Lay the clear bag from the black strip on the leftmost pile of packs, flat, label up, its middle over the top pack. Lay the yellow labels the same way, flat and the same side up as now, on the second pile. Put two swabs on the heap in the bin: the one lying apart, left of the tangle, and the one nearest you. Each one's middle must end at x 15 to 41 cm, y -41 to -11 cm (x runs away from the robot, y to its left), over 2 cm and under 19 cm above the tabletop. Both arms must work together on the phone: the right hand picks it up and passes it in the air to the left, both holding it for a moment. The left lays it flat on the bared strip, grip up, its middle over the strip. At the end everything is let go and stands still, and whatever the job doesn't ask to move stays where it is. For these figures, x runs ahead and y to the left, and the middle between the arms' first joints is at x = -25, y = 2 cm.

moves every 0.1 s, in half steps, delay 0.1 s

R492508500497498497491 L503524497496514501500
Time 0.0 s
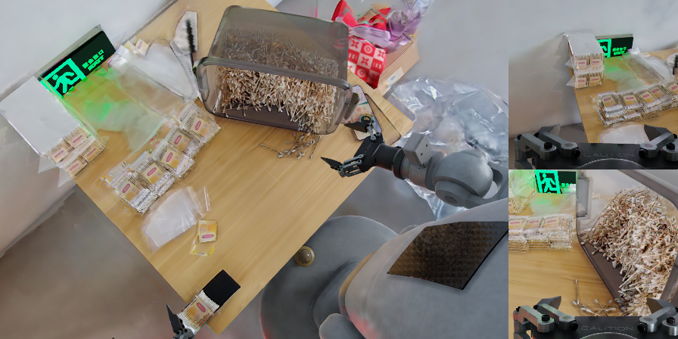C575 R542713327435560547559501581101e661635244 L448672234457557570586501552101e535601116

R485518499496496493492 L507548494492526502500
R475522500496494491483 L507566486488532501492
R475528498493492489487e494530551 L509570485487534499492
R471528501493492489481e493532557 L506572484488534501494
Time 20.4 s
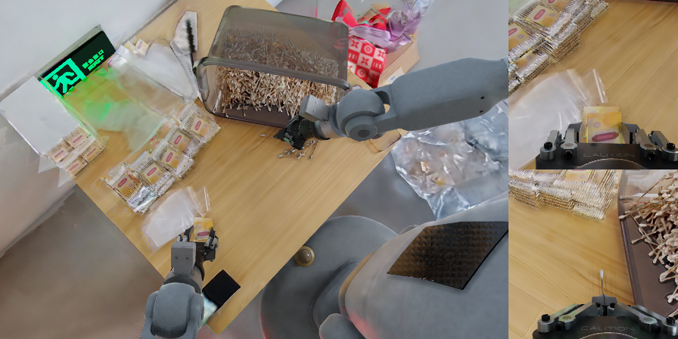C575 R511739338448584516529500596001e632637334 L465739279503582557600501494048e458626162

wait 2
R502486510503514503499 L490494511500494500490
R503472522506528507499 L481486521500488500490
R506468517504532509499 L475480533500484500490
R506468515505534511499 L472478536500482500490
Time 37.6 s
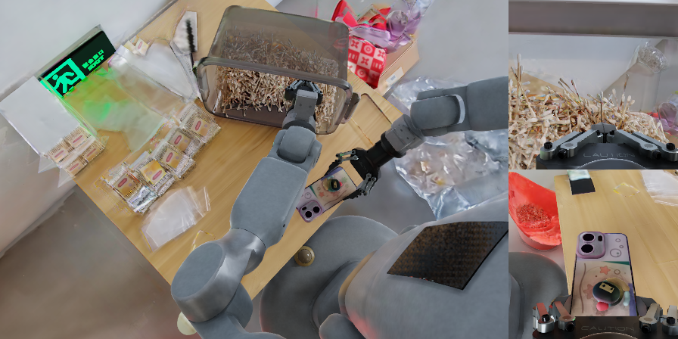C575 R547735301440571462446499584075e659624320 L533724380516547587598501482001e483650242

R490500494500492500490
R495500495
hold
R501502496
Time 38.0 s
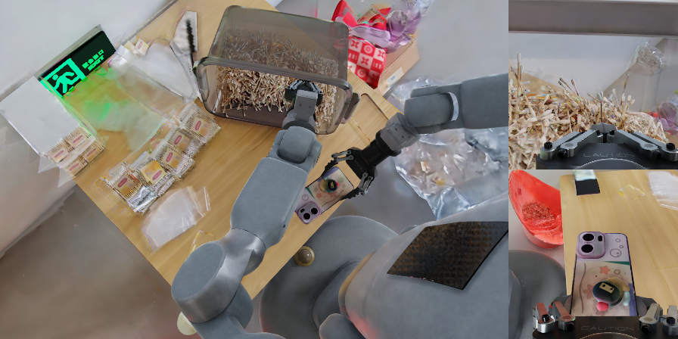C575 R546735301442571460443499582075e658625321 L533724380516547587598500482001e483650242

R501502496
hold
hold
hold
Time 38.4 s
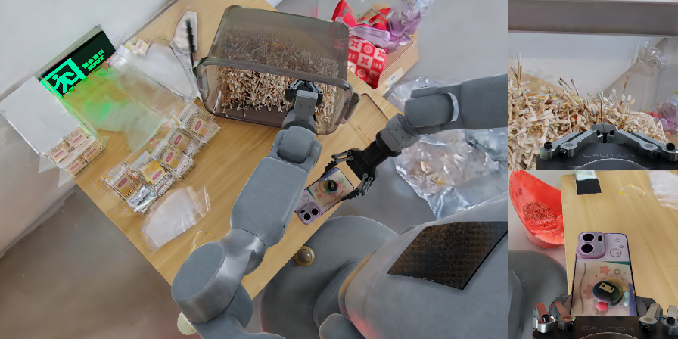C575 R546735300442571460442499582075e658626320 L533724380516547587598500482001e483650242

hold
L500500500500500500518
L500500500500500500518
L500500500500500500513
hold
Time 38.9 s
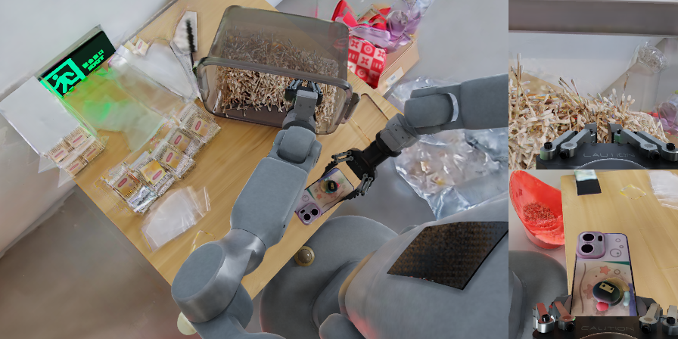C575 R546735300442571460442499582075e658626320 L533724380516547587598500482016e483650241

hold
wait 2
L495486481
L490472461
L489472447498502500500
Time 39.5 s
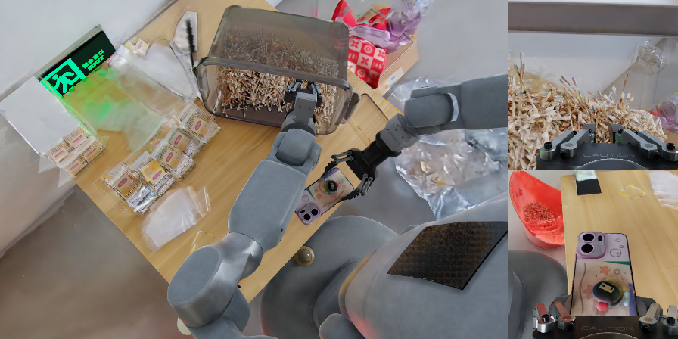C575 R546735300442571460442499582075e658626320 L532724376515548587598501482017e481650239

L494474442496504501500
L491486436496506501500
L492494434496506501500e469500442
L492500432494506501500e473502439
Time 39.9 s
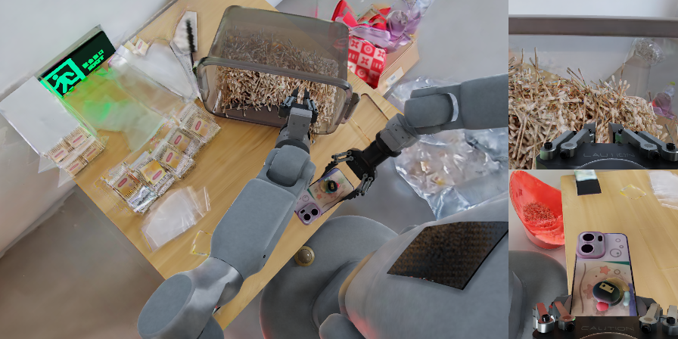C575 R546735300442571460442499582075e658626320 L528721364517551585598501480017e471648229

L494498434494506499500
L491494436494508501500
L492496434494510501500
L493498432492516502514
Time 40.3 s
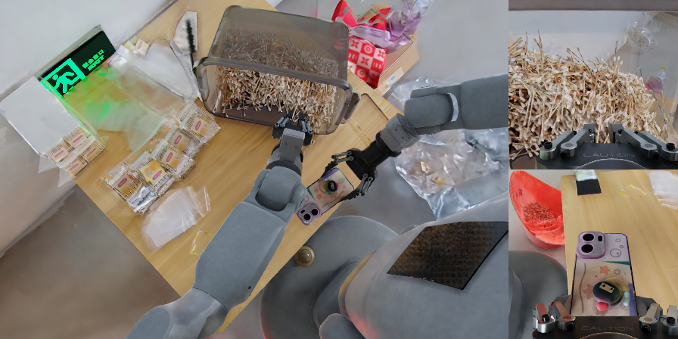C575 R546735300442571460442499582075e658626320 L525721350520555581597501475017e465647218

L493500432491520504514
L490500434491518506520e471474458
L495502431491520504513e475476457
L496500433490520502518
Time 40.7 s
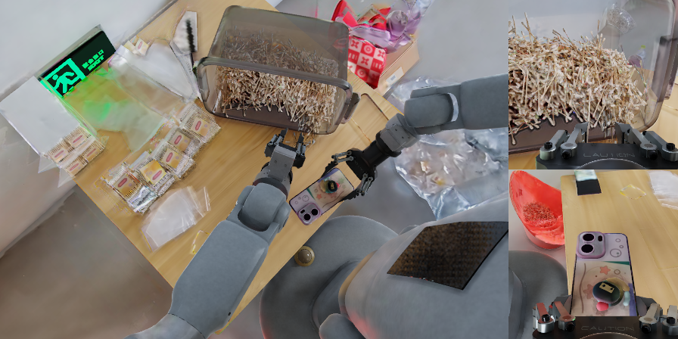C575 R546735300442571460442499582075e658626320 L524723335529561573593502462036e458641209

L490500434491518504512
L492502434491518506517
L493504432491520506512
L500500432491520504519
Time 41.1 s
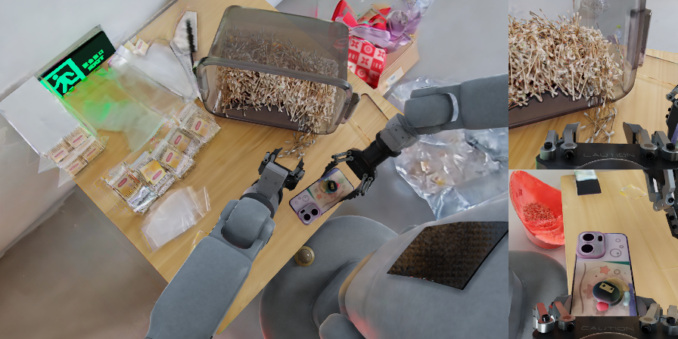C575 R546735300442571460442499582075e658626320 L521724321536568564586502450056e452634202

L504504431489520505513e485476471
L521504433489526507519e490482486
L531502441490528509513
L545502448490530511517
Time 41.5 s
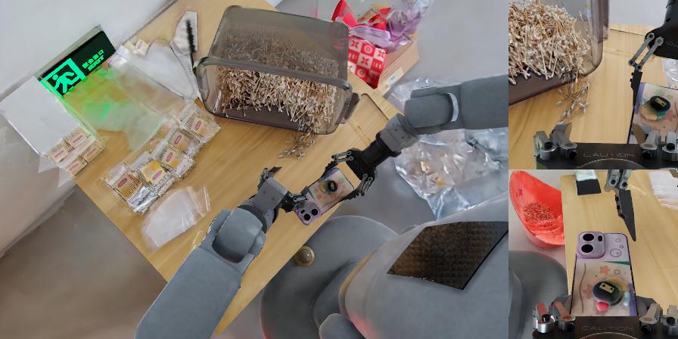C575 R546735300442571460442499582075e658626320 L523725306542574552576501435078e449629199

L552502452490530511511
L558506461492528508515
L551512471492524508510
L533510482495516505507
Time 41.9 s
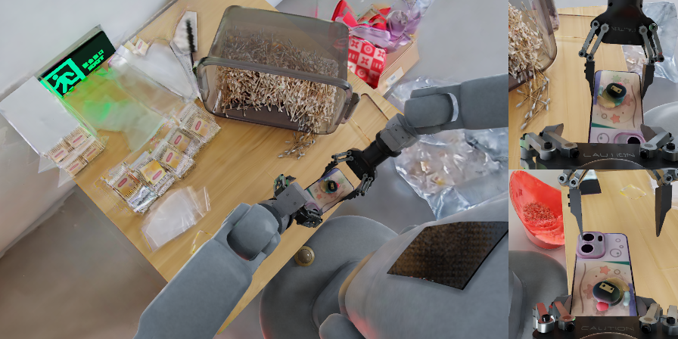C575 R546735300442571460442499582075e658626320 L533727297546581537562501421096e448627205

L520514497499506502500
L517524502
L519524503
L509514502e500496518
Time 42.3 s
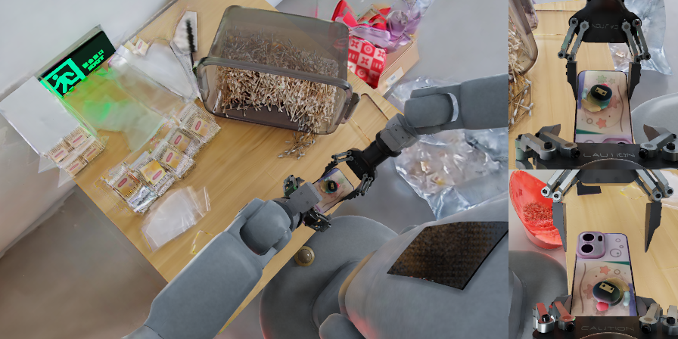C575 R546735300442571460442499582075e658626320 L537730296546582533558501419100e449628210

L505512503e498492519
L503512505
L507514502
L507512502
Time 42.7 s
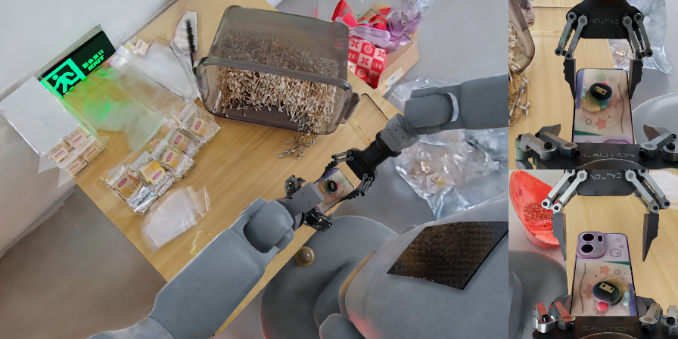C575 R546735300442571460442499582075e658626320 L538733297546583533558501419100e450629213

L506512501
L503512503
L504512501e500494516
L502508500e498490517
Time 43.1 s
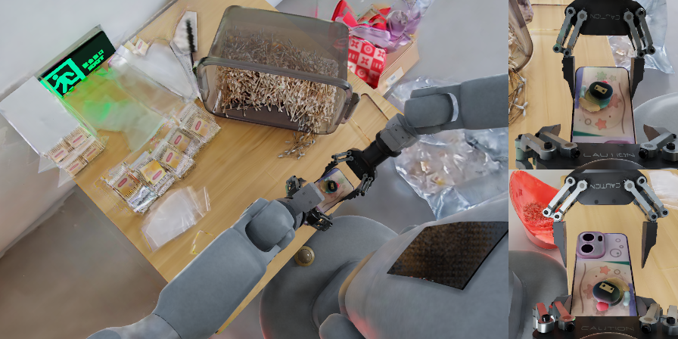C575 R546735300442571460442499582075e658626320 L539735297546582533558501419100e450630214

L500502502502502500460
L500500502502500500460
L500500502500500500468
L500500502500500500483
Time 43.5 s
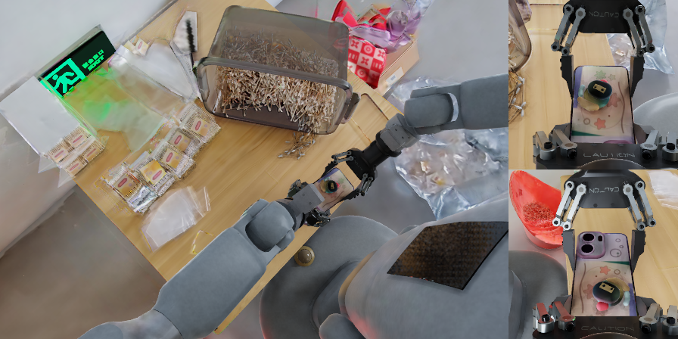C575 R546735300442571460442499582075e658626320 L539736297546582534558501418076e450629215

L500500500500500500483
L500500500500500500483
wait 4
R500500500500500500526
R500500500500500500526
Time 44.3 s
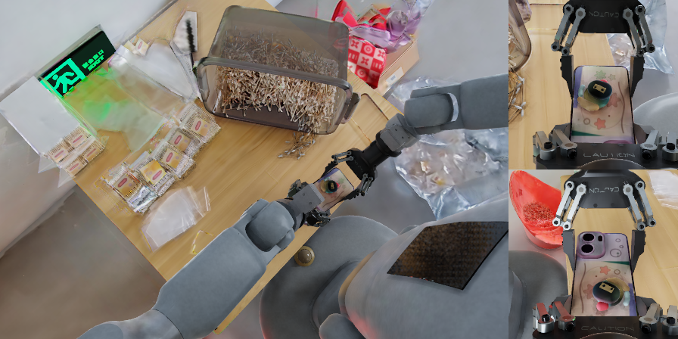C575 R546735300442571460442499582077e658626320 L539736297546582533558501418076e450629216

R500500502500500500521
R500502502500500500506
hold
hold
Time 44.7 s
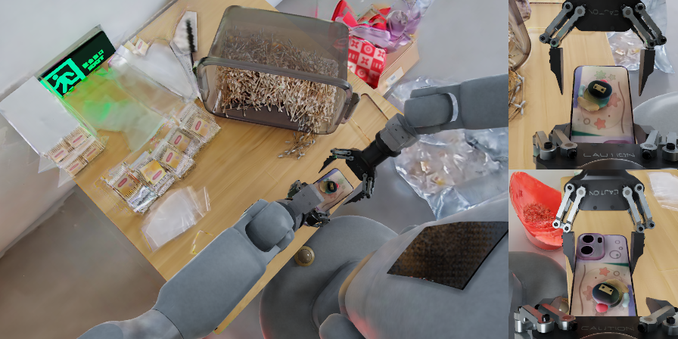C575 R545735300442571460442499582100e658625321 L539736297546582533558501418076e450628215

hold
R515484509 L483498488
R527468518 L463498476
R535458526 L447502461
R537454526 L448502457
R534458522 L448502455
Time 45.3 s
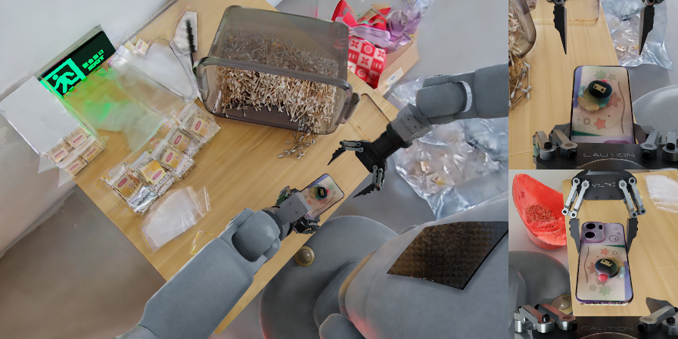C575 R551729304442570460443499582100e661617324 L531736292546582534558501419076e447625209

R530464520 L448504455
R516480508 L448506455500498500490
R504494501 L449506453498496500490e495486437
R499498496 L451506450498496500490e498488435
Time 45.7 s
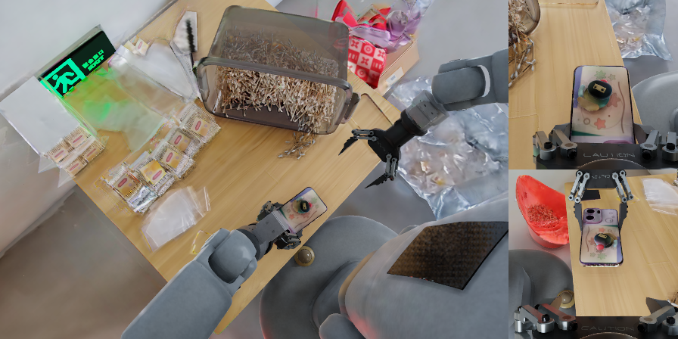C575 R556723308442571460442499582100e662607327 L520737283545582534559501419076e444620200

L453506452500494500490
L453508452
L455508449500496498490
L451508450
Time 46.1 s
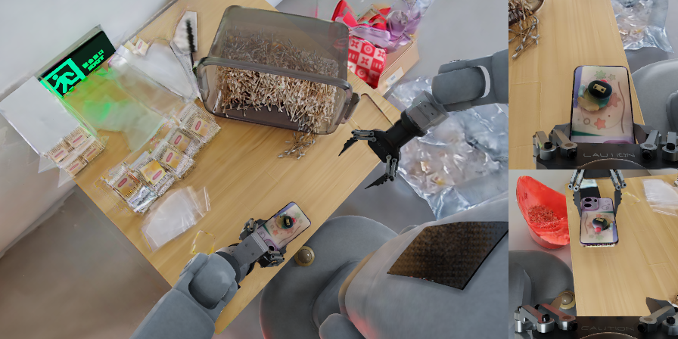C575 R556723308442571460442499582100e662607327 L511738274545582536561501421076e444616188

L446510449498496500490
L449510451499494502490e509488446
L449510451e511488446
L451508450498496499490
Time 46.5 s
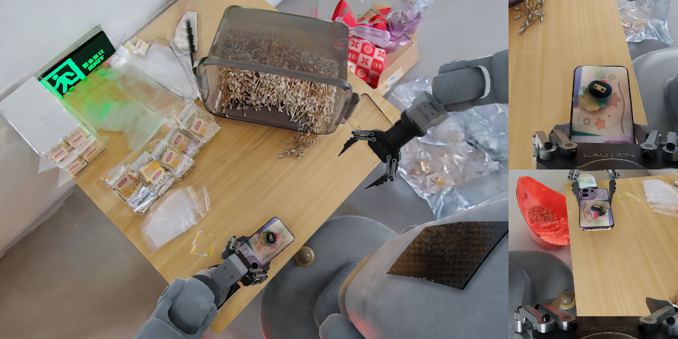C575 R556723308442571460442499582100e662607327 L500739264543582537564501423076e445612178

L447508453498494500490
L447510451
L450510448500496500490
L448510447
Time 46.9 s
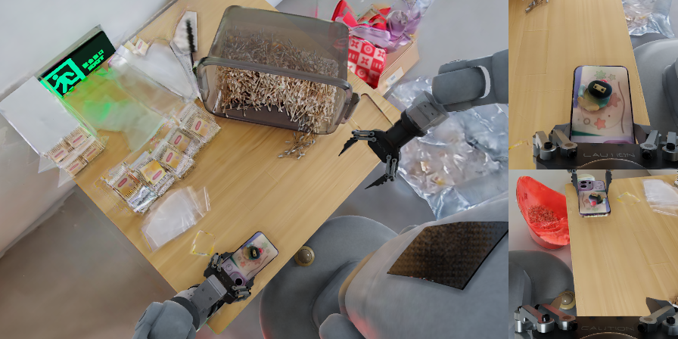C575 R556723308442571460442499582100e662607327 L490740255542582539566501425076e446609170

L447512445498496500490
L450512446498494500490e516494463
L450512446498494500490e516496463
L449508451
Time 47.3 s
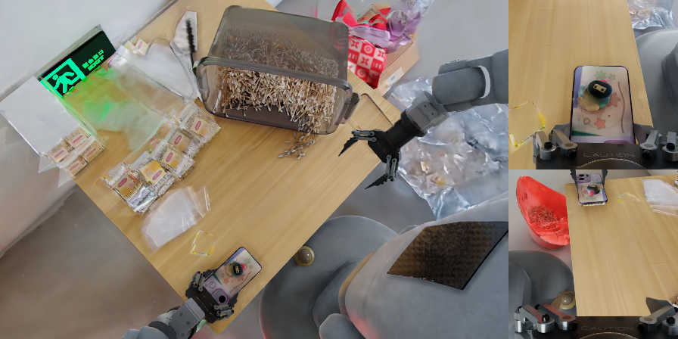C575 R556723308442571460442499582100e662607327 L480742245541582540568501427076e448606164

L453508458498496500490
L467508467
L475510473
L480512476
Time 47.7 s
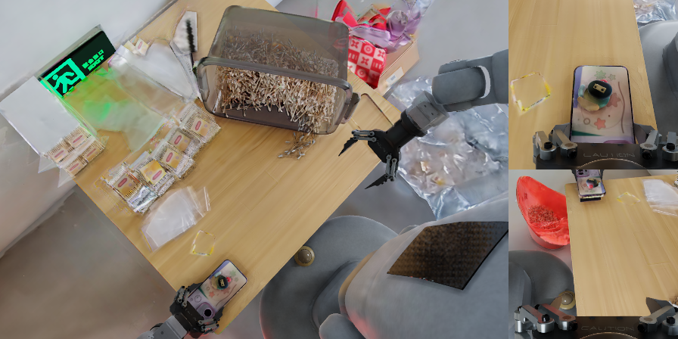C575 R556723308442571460442499582100e662607327 L472743239540582541570501428076e450605161

L484512477498498500490
L492514483
L495516487
L495516489
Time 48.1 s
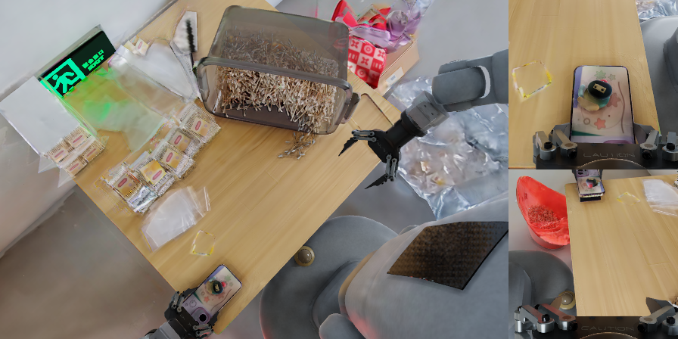C575 R556723308442571460442499582100e662607327 L469745236540582541570501429076e450606161

L498510492
L501510494
L501512494
L500514492
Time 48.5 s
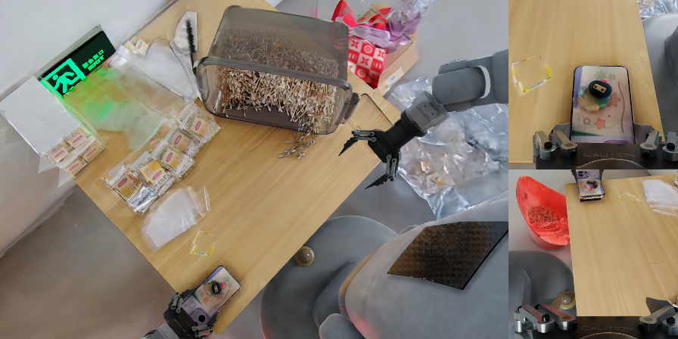C575 R556723308442571460442499582100e662607327 L469747236540582541570501429076e450607162

L500512492
L501508494e505508495
L501504496e506506492
L499502496
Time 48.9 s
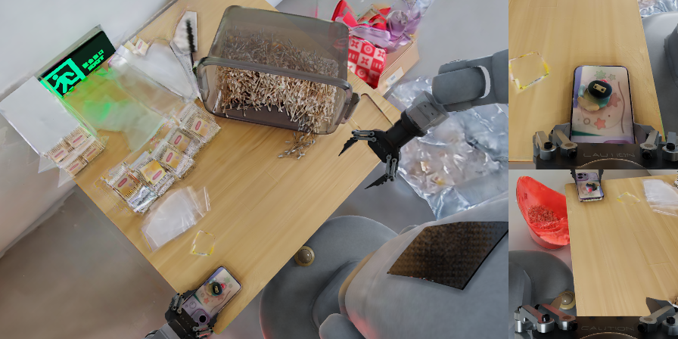C575 R556723308442571460442499582100e662607327 L469749235540582541570501429076e450608162

L497502495
L498502492
L499502494
L499502496
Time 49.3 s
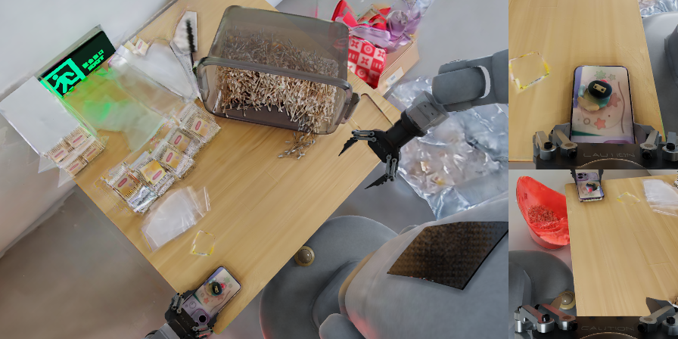C575 R556723308442571460442499582100e662607327 L469749235540582541570501429076e450609162

hold
hold
L500500498500500500524
L500500498500500500524
L501500498500500500519
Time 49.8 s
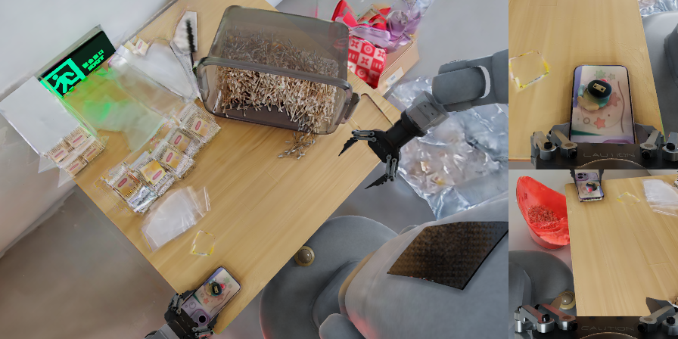C575 R556723308442571460442499582100e662607327 L468749235540582540570501429087e450609161

L502500501500500500505
hold
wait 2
L495482497
L490464492
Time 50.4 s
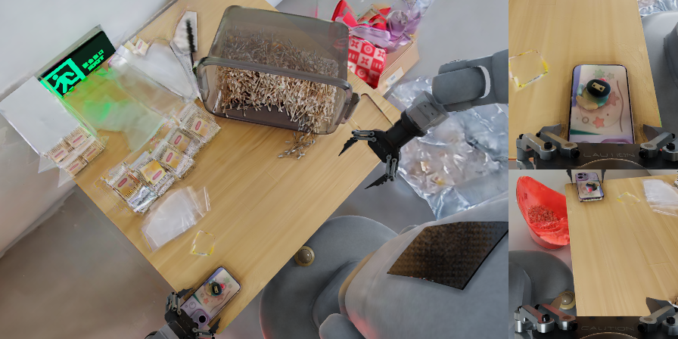C575 R556723308442571460442499582100e662607327 L469748234540582540570501429099e450608161

L485452489
L487448491
L487452491
L490458494
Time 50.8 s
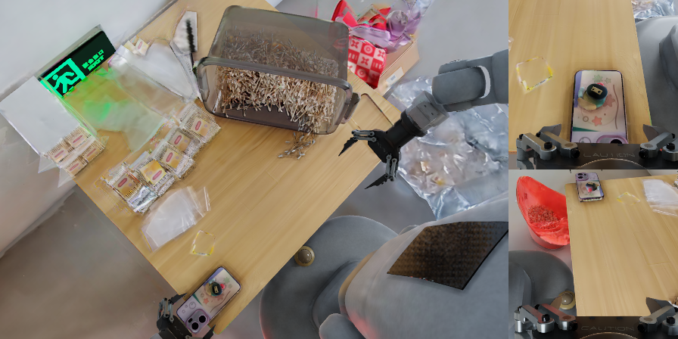C575 R556723308442571460442499582100e662607327 L466739232540582540570501429099e452602156

L495476497
L498492500
hold
hold
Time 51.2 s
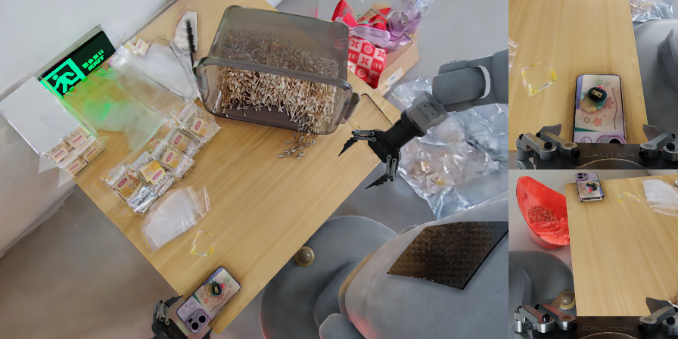C575 R556723308442571460442499582100e662607327 L465735231540582540570501429099e453599153

hold
hold
hold
hold
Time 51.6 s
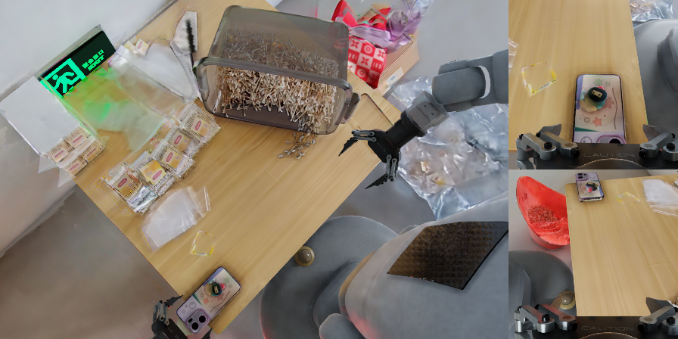C575 R556723308442571460442499582100e662607327 L465735231540582540570501429099e453599153

hold
hold
hold
hold
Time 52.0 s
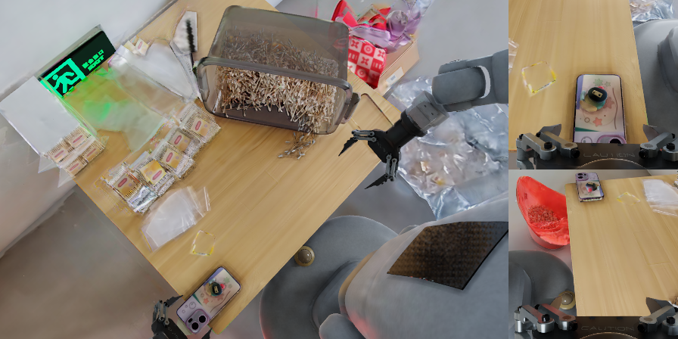C575 R556723308442571460442499582100e662607327 L465735231540582540570501429099e453599153

hold
hold
hold
hold
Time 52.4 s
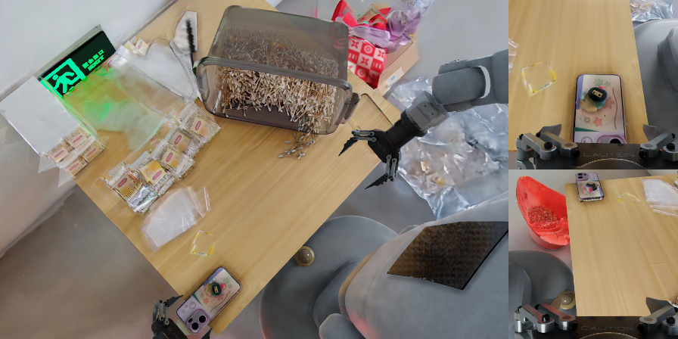C575 R556723308442571460442499582100e662607327 L465735231540582540570501429099e453599153

done
